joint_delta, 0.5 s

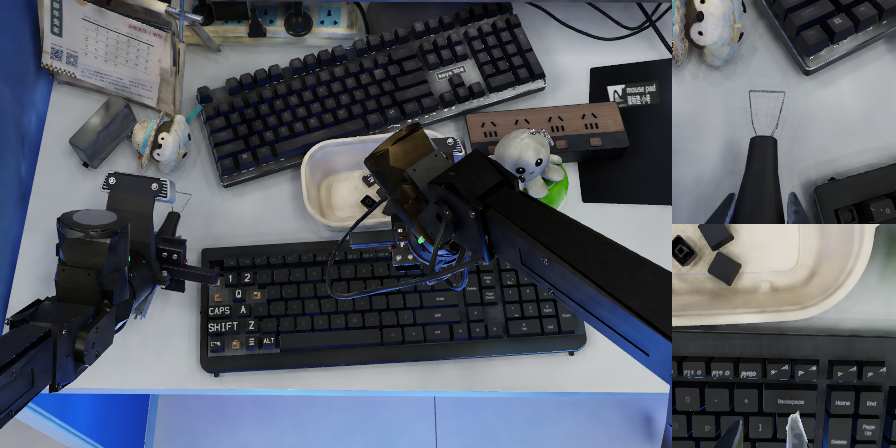R joints 36 110 86 -49 11 32, 358 -74 75, 29 1 -96, 6 -100 1, 21. L joints -12 86 38 7 0 1, 378 222 60, 70 -16 -70, -21 -98 1, 24. Camera 4 4 878, 43 3 -90, 0 -100 -3

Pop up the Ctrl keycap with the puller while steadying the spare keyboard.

R500500500500500500499 L403396573187421366476
